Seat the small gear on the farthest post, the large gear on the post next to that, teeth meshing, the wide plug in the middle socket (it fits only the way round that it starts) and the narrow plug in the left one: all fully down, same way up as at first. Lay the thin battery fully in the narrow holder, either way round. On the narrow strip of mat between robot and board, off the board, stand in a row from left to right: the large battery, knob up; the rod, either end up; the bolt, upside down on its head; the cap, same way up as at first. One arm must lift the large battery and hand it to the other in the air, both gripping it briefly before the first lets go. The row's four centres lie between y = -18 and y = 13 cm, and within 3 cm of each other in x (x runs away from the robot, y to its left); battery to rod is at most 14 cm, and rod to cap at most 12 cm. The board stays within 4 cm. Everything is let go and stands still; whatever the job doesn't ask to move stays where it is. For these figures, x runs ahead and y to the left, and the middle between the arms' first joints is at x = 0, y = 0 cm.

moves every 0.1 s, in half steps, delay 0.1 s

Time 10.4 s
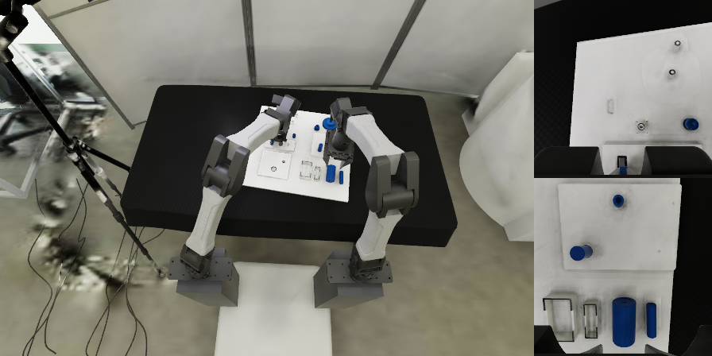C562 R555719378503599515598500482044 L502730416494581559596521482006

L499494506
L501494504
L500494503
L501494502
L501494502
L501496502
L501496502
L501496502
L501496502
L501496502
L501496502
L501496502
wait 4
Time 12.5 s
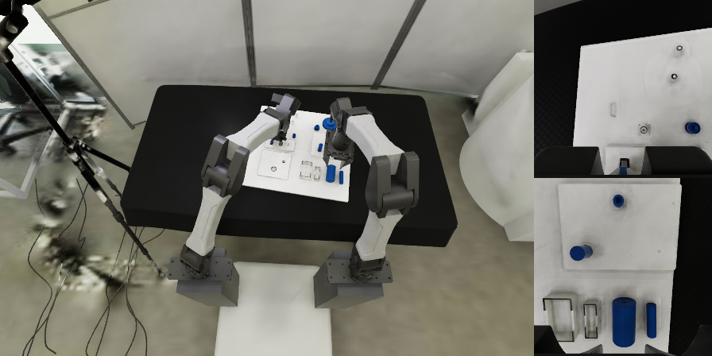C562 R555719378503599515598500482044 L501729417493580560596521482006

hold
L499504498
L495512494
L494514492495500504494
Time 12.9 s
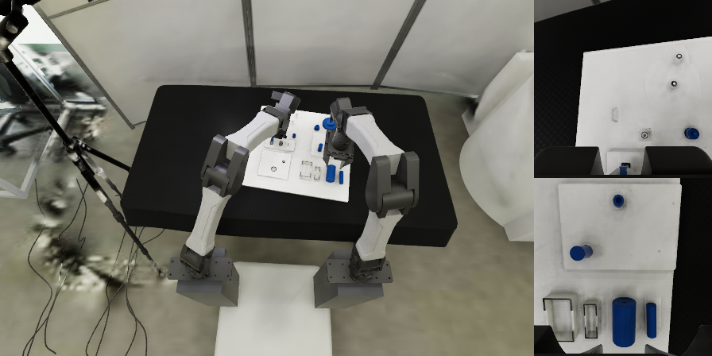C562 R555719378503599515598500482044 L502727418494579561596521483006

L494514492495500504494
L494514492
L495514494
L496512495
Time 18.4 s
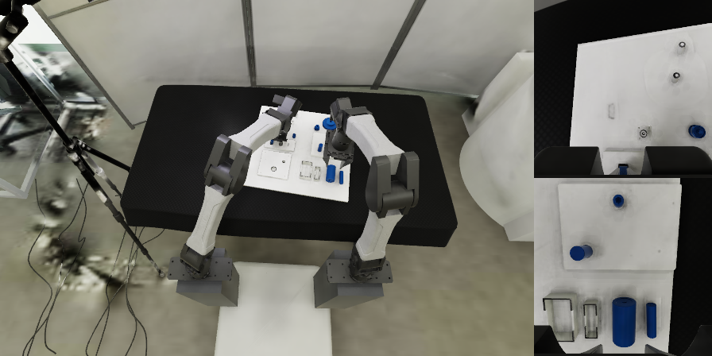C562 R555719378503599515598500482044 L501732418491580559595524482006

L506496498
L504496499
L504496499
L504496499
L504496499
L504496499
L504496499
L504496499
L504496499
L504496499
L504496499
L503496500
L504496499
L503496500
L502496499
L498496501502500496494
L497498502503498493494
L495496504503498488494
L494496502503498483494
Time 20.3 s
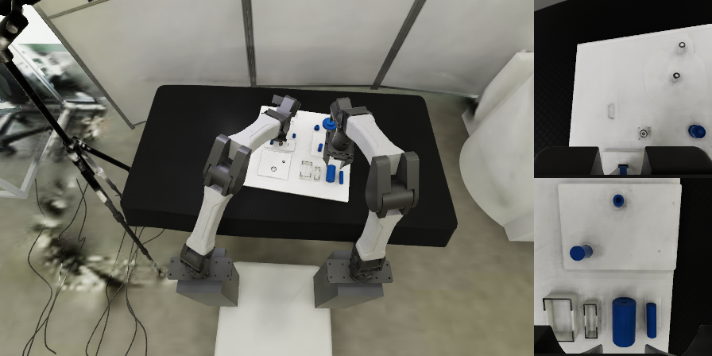C562 R555719378503599515598500482044 L501732418494580560596521482006

L494496502505498479494
L496496501505498479494
L497494502505498479494
L495490504505496479494
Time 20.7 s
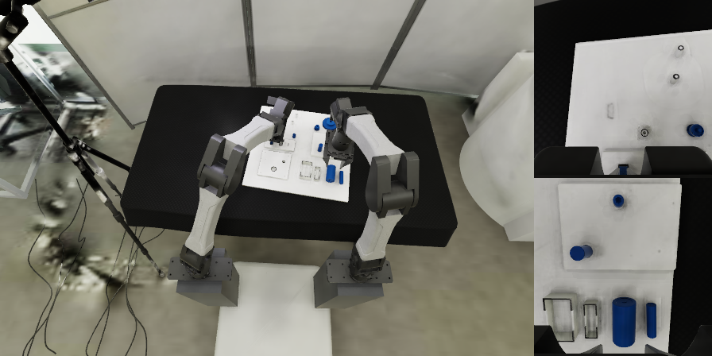C562 R555719378503599515598500482044 L501733418502579561598511481007

L494492505506496481494
L495492504506496481494
L495494504505496489494
L495494504503496493494
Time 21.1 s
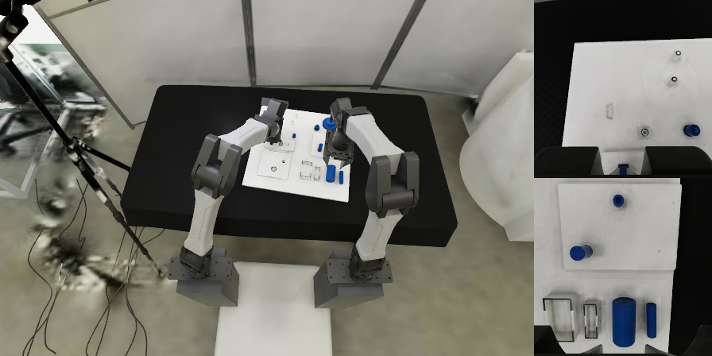C562 R555719378503599515598500482044 L501733418510577562598502481007

L495494504
L495494504
L495494504
L495494504
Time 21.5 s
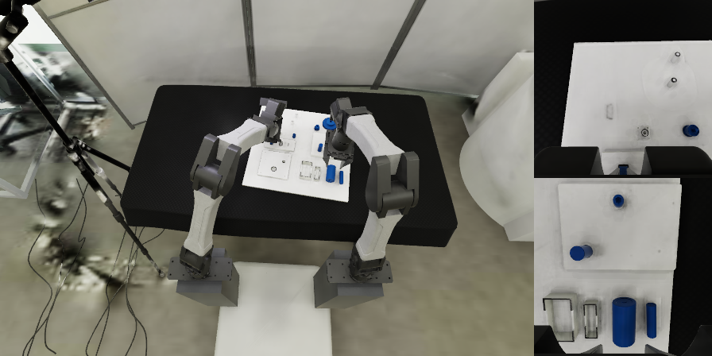C562 R555719378503599515598500482044 L501733418511577562598501482007

L495494504
L495494504
L495494504
L495494504
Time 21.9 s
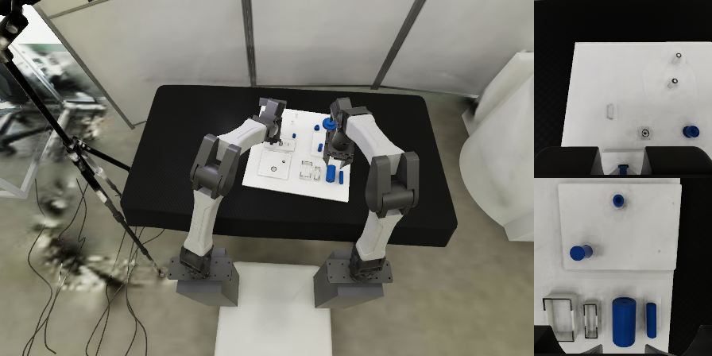C562 R555719378503599515598500482044 L501733418511577562598500483007

L497494502
L497494502
L497496502
L497494502
L497496502
L497496502
L497496502
L498496501
L498496501
L498496501
L498496501
hold
hold
L498496501
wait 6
R501504502 L500500500501500502540
R500508503 L500500500501500502540
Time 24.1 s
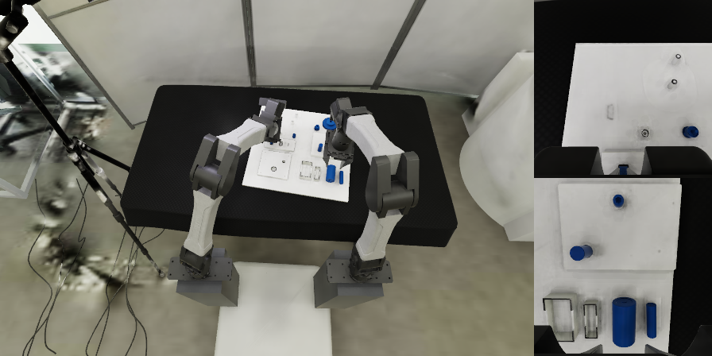C562 R555719378503599515598500482044 L501732418511577563598500483012

R504522505 L500496497500500500540
R507534507499502498500 L503490493500500500523
R506548508 L501476484
R505554511 L499466478500502500500
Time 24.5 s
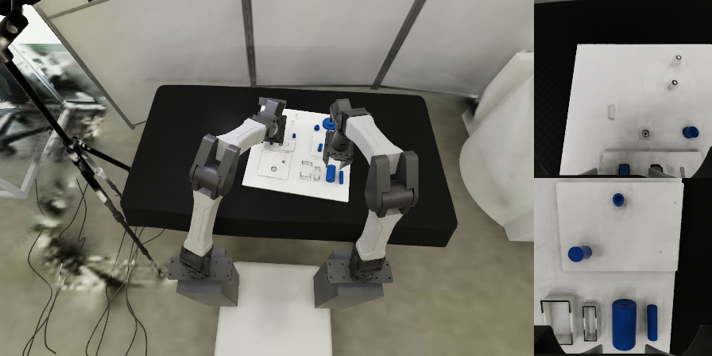C562 R555722378503599514598499482044 L501731418511576564599501483055

R504550512 L497448455504512502500
R503544515 L494434437505522504500
R504534516 L493418411512540506500
R504530516 L497400401520554508500
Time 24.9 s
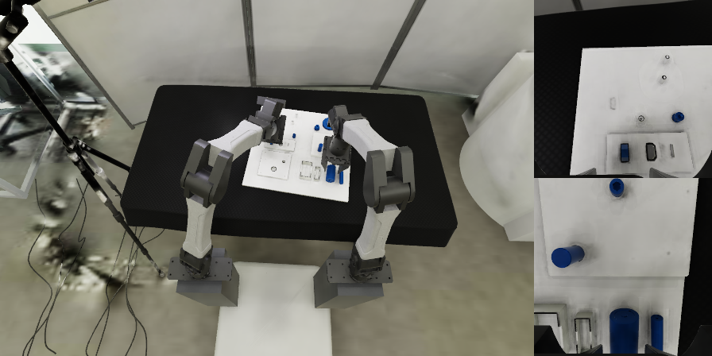C562 R555729379503599513598499482044 L498720409514574566597503477055

R505524514 L500392387526568508500
R504522509 L507388387530576508500
R505518506 L510388387532580507500
R505514506 L509392385531582509500
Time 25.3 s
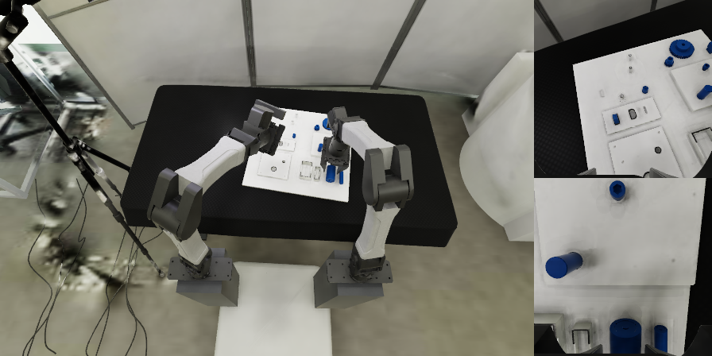C562 R555731380503599514598499481044 L496700390533564569585511449055

R504512505 L506406385528578512500
R505510504 L503420382523574515500
R505508504 L504450396512560516500
R506508501 L504474413503548518500
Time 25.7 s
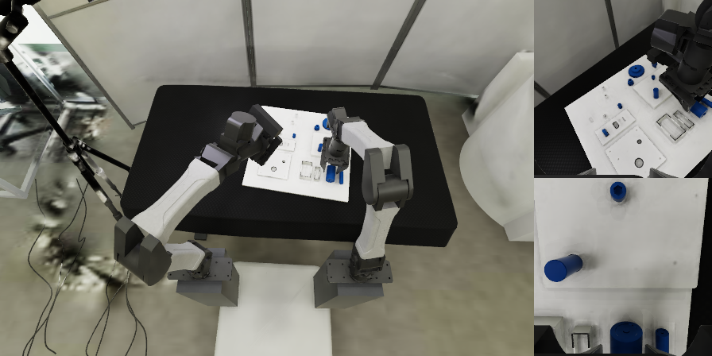C562 R555732381503599515598500481044 L496678373555550567564525428055

R506508501 L505502442494532516500
R504508499 L504512465491520511500
R503506500 L506508481493512507500
L507500490495508504500
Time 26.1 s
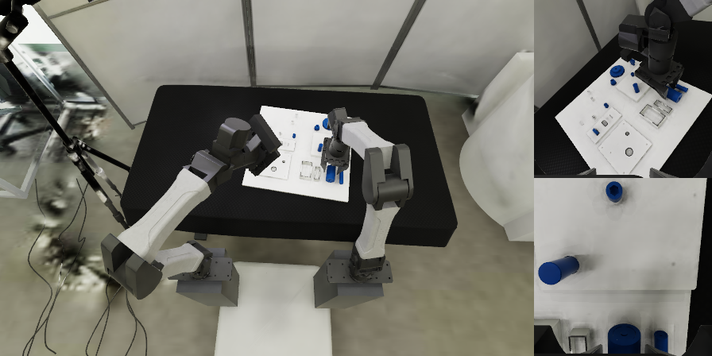C562 R555733380503599515598500481044 L495679366559554560555527421055

L508496494497508502500
L509494496498506501500
L510492497498506501500
L509492499498506501500
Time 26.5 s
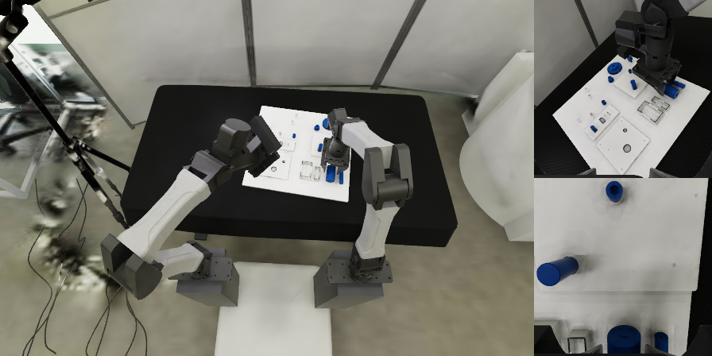C562 R555733381503599515598500481044 L495679365559555559554527421055

L509494499
L506502501
L504512499
L503512500
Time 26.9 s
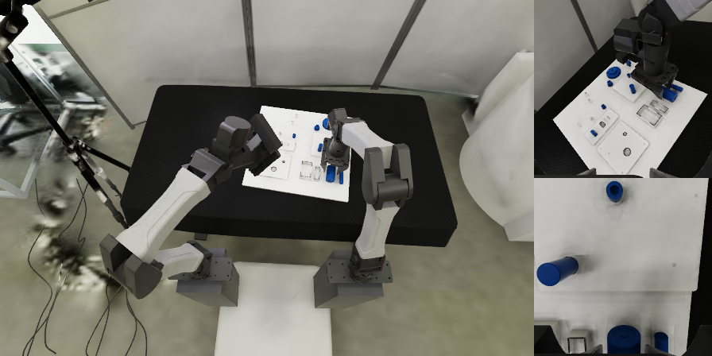C562 R555733381503599515598499481044 L496678365560555558553527419055

L500506500
hold
hold
hold
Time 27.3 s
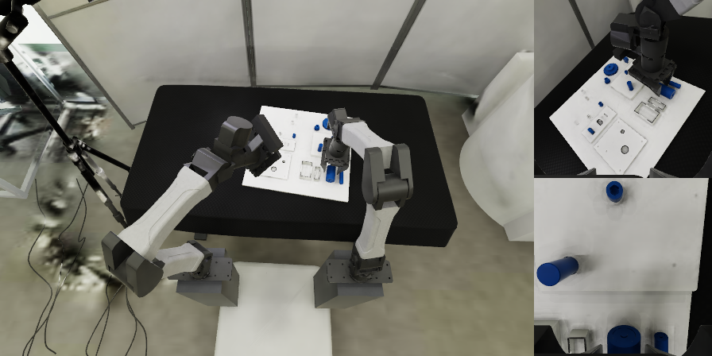C562 R555733381503599515598499481044 L496679365560556557552527419055

R500498500500500500460
R500498500500500500460
R500498500500500500470
R502498499500500500472
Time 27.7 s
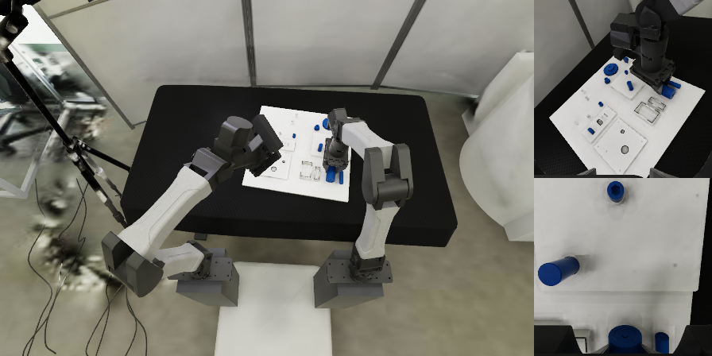C562 R555733381503599515598500481029 L496679365560556557552527419055

R502498499500500500472
R502498499500500500472
R502496499
R500492500
R500478500
R497464500498502501490
R492438499496504505490
R487416502497508510490
R469400498488516518490
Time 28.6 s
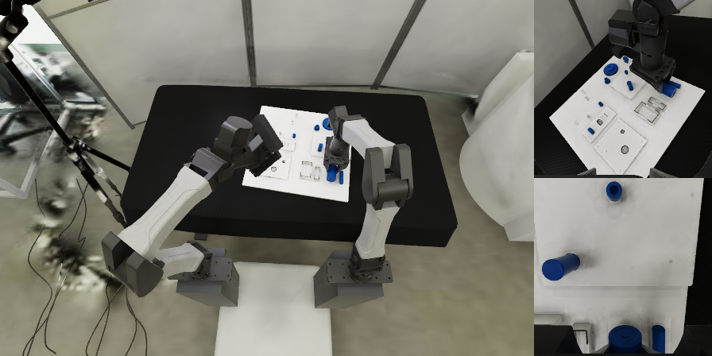C562 R555729381503599513598499481029 L496679365560556557552527419055

R455394488482522526490
R424400476470530537490
R400420464458534545490
R380440451446540551490
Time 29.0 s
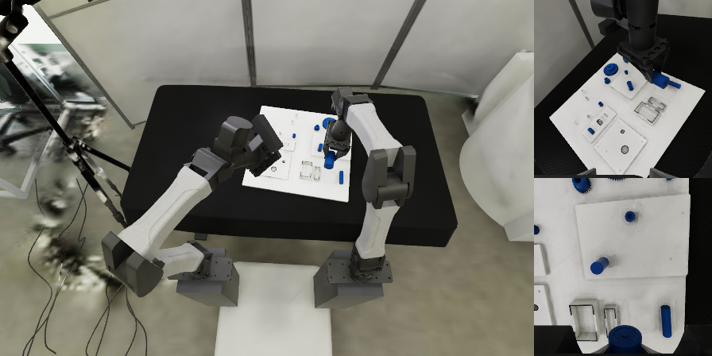C562 R548711384490599509595512470029 L496679365560556557552527419055

R367446446441544555490
R357440448442546559490
R354430455443548561490
R354426465446550561490
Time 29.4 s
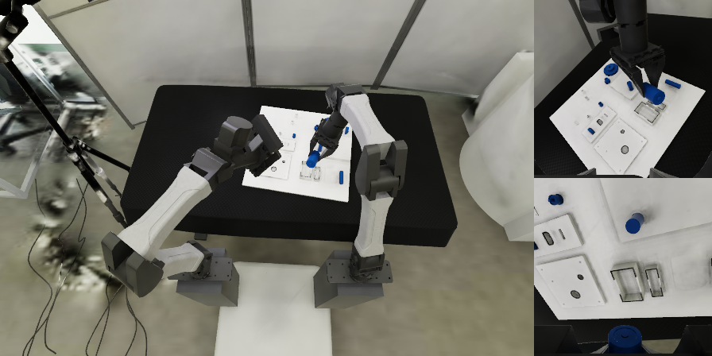C562 R531705378465593489582525448029 L496679365560556557552527419055

R355422474446550561490
R366428481451546555490
R379436483453542551490
R407448491465532540490
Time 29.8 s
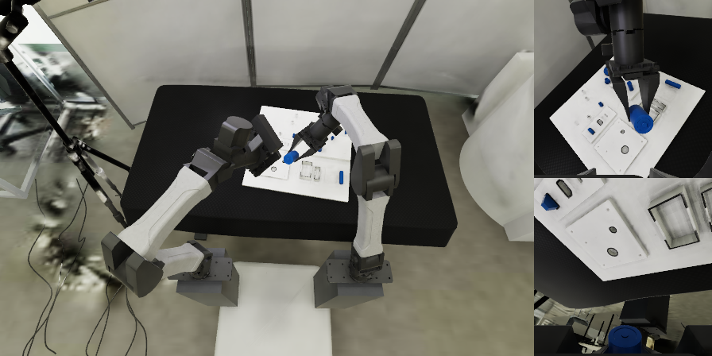C562 R515698375442579480564528428029 L496679365560556557552527419055

R430450499476526532490
R455452506489518523490
R471458504497512517490
R480462500501506512490
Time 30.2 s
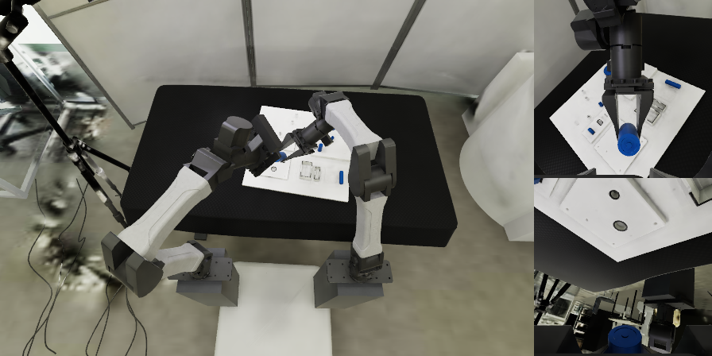C562 R506696374431568477551524417029 L496679365560556557552527419055

R485464496503504510490
R486466495503502508490
R486466495503502508490
R488470494505500506490
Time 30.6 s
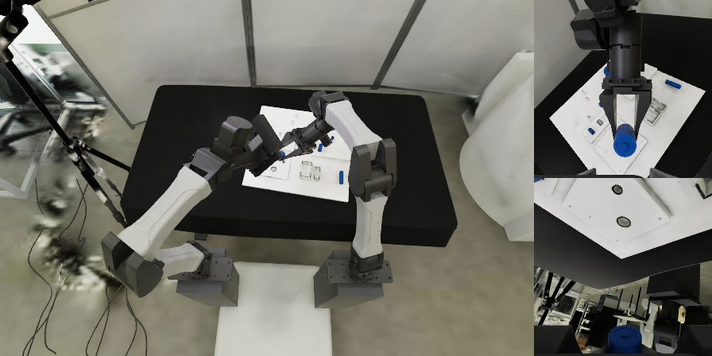C562 R505695375429567478549525416029 L496678365560556557552527419055

R492480496
R497492500
hold
R501506502
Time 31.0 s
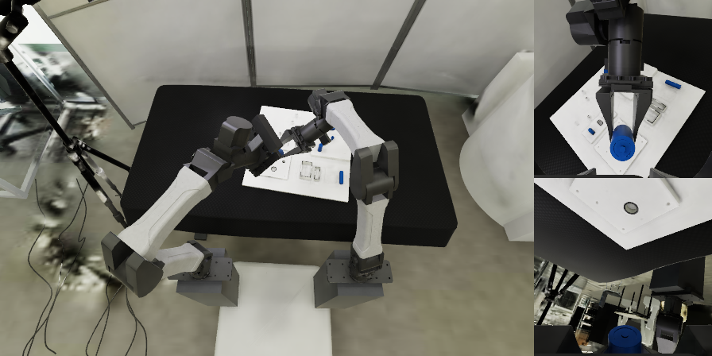C562 R504691374427565479549527417029 L496678365560556557552527419055

R501506502
R501504502
R501504502
R501504502
R501504502
R501504502
R501504502
R501504502
R501504502
R501504502
R501504502
R501504502
R501504502
hold
L504502502
L506502505499502498500
L515508514
L524514520
L532522524496504498500
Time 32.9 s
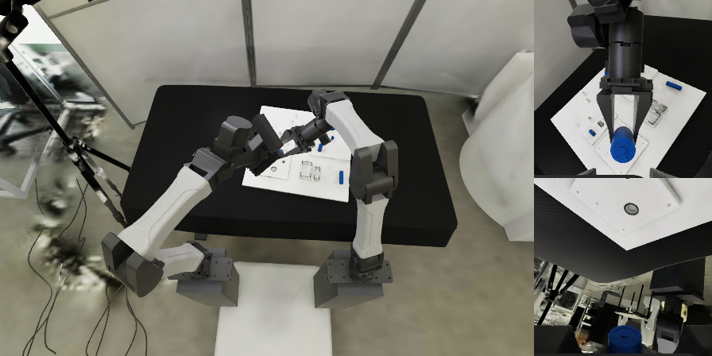C562 R504692374427565479549527417029 L497678366560555558552527419055

L534526527496504498500
L530524525
L530520521
L527520517
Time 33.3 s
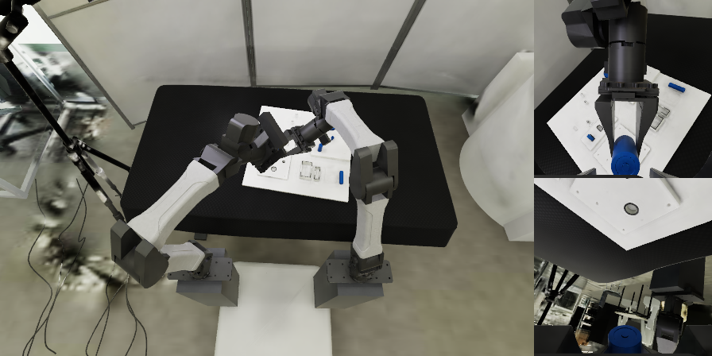C562 R504692374427565479549527417029 L501682370561555557552527419055

L525522514
L521524512
L519524509
L516524506
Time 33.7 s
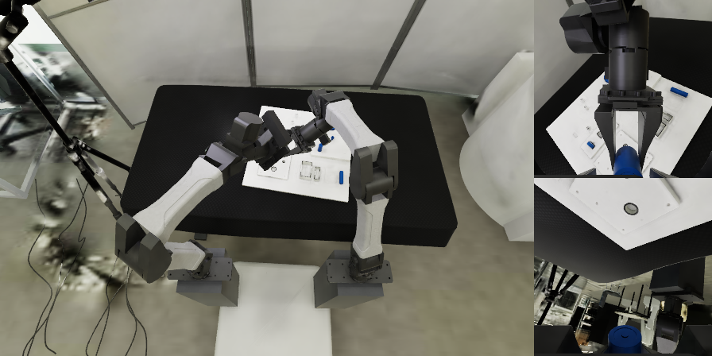C562 R504692374427565479549527417029 L503682373562554557551528419055

L512522503
L508522501494500502500
L507522500494500502500
L506520498494500502500
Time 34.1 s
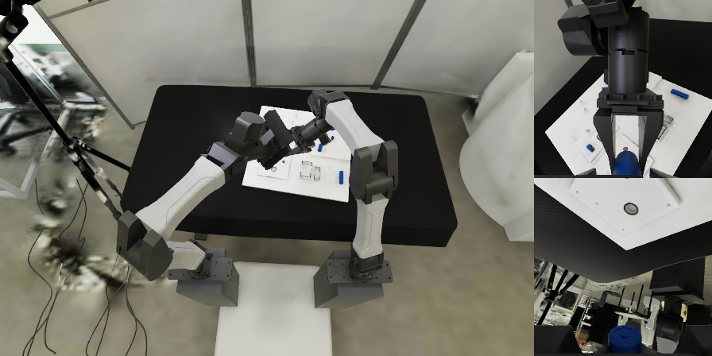C562 R504692374427565479549527417029 L504683373562554557551528418055

L504520499494500502500
L504520499494500502500
L502518499494500502500
L502514499
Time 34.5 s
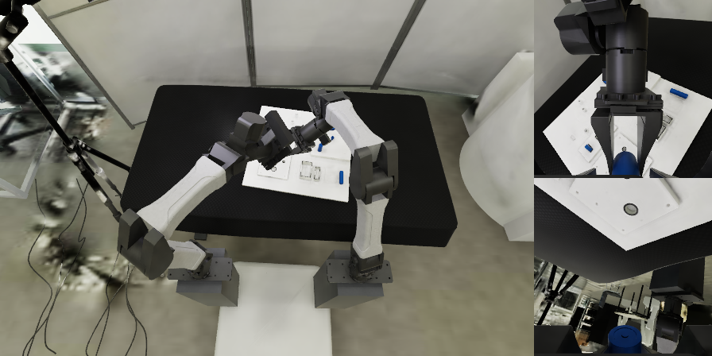C562 R504692374428566479549527417029 L505685373562555556551527418055

L500506497
hold
hold
hold
L502500499500500500460
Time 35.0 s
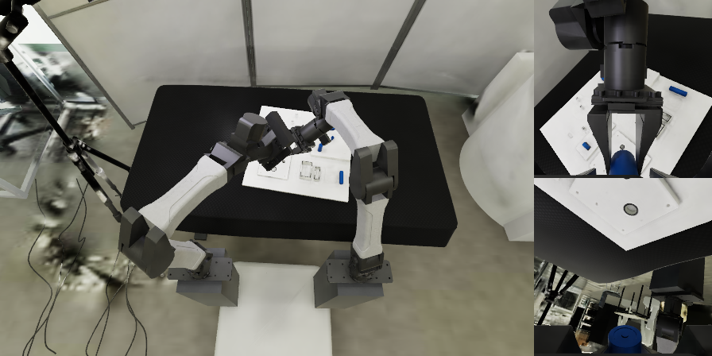C562 R504692374428566479549527417029 L505685373561556556551526418055

L502500499500500500460
L500500500500500500460
L500500500500500500471
L500500500500500500472
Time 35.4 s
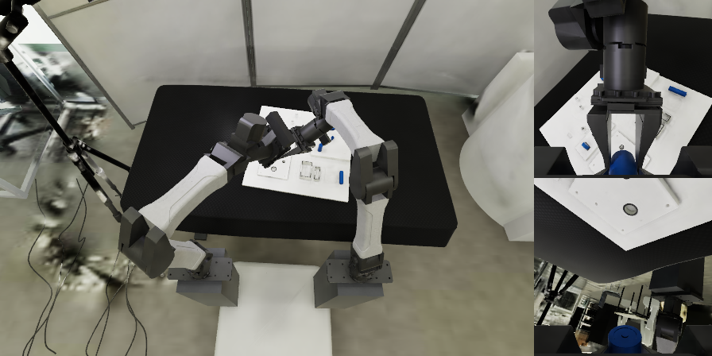C562 R504692374428566479549527417029 L505686373561556556551526418029

L500498500500500500472
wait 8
R500500500500500500516
R500500500500500500516
R500500500500500500515
hold
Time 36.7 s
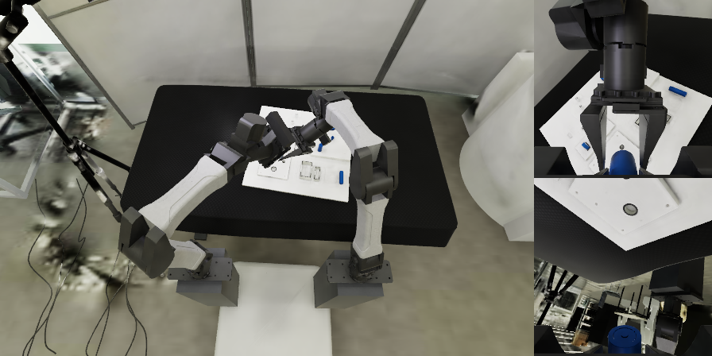C562 R504692374428566479549527417045 L505686373561556556551526418029

hold
hold
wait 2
R508494504
R516486506
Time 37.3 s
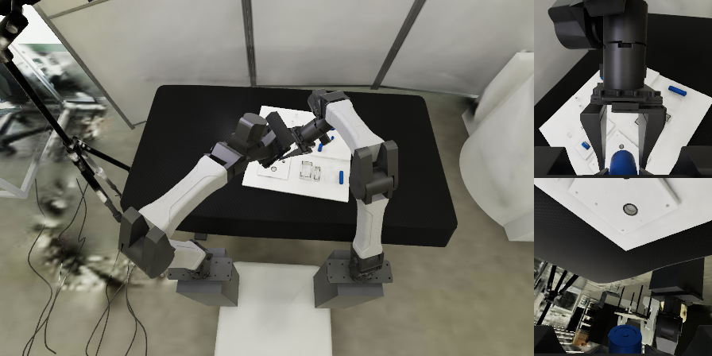C562 R504692374428566479549527417043 L505686373561556556551526418029

R535482507502498496500
R552480504504496492500
R576498499516488481500 L499508498496498501490
R590516492523482471500 L496516495492494503490
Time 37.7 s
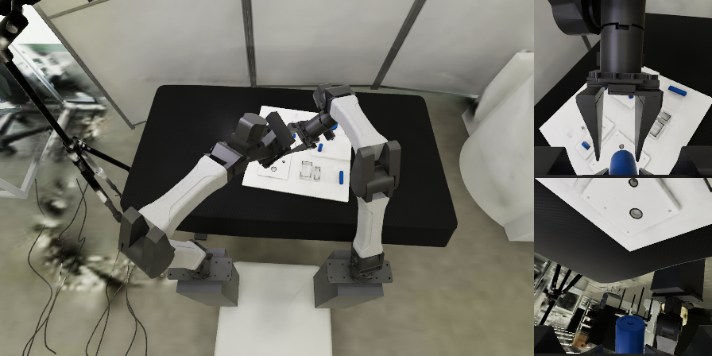C562 R510688377429568483549531419043 L505686373561556556551526418029

R602544481533470457500 L489540488480484510490
R610560475539460448500 L480562482469474515490
R614566474548454440500 L468588476455462523490
R621568472552452438500 L457602472448454527490
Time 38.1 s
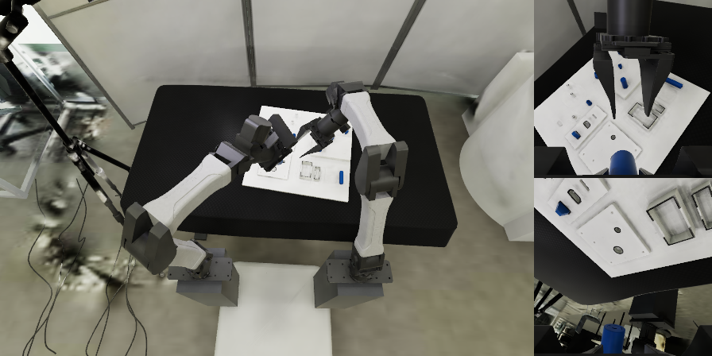C562 R524697376447583485566530431043 L504694370554567551556517419029

R624564477558452436500 L451608469443448531490
R626560490563452437500 L445610465443446531490
R627560502566452438500 L443598462451452528490
R626562510566452438500 L442586458459458525490
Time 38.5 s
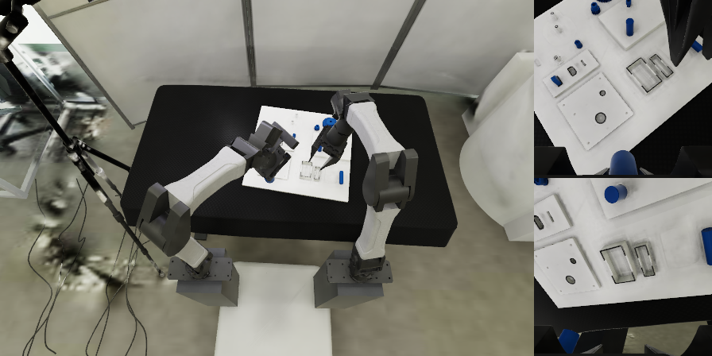C562 R540707370475597498587521455043 L498712365532587537571504430029

R622558518564456442500 L448564459473468517490
R617554522562458446500 L448556459481476514490
R599540527553466457500 L453550465487484509490
R584528531544474466500 L461538474495490506490
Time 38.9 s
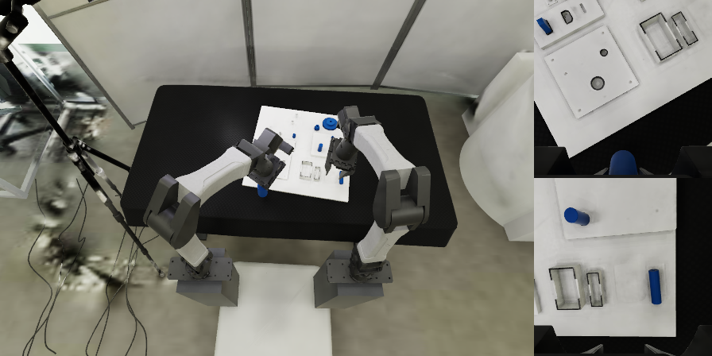C562 R556719367498598518597507477043 L493721358522594528579500438029

R556510533532482477500 L475524489500494503490
R537502527524488485500 L486516501504496499490
R520494518517492493500 L494512509508496497490
R513492508512494496500 L494514509508496497490
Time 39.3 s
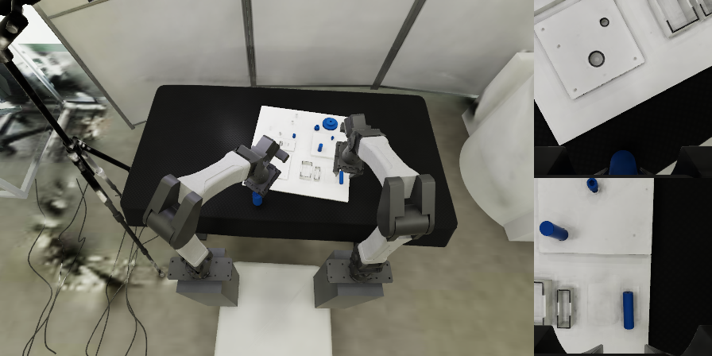C562 R562721371504596528599501484043 L490725356519595525579500439029

R508490501508496497500 L493514507507496500490
R506490498505496496500 L493514507507498500490
R506492495505498496500 L493512507507498500490
R505492496 L493512507507498500490
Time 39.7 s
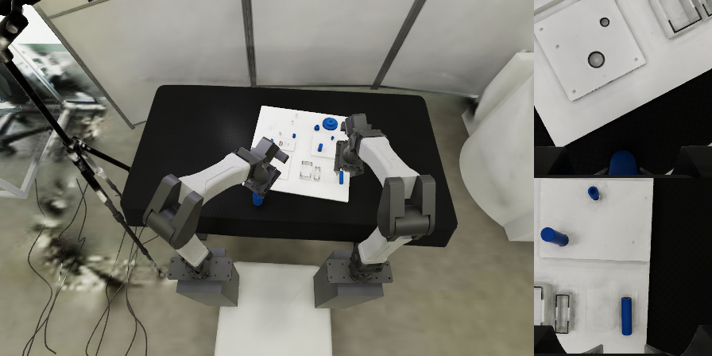C562 R563721372504595530599500485043 L490727356520594526579500439029

R504492495 L492508506
R502496496 L492506506
L492504506
R500504497 L491504504
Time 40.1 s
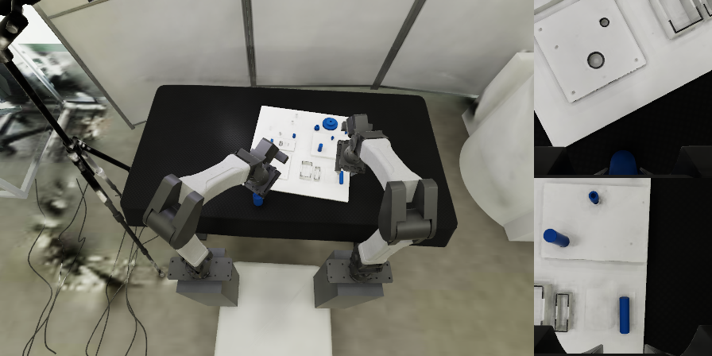C562 R564720371505594532599500486043 L490727356520594527579500439029

L491504504
L492502503
L494498505
L494498505
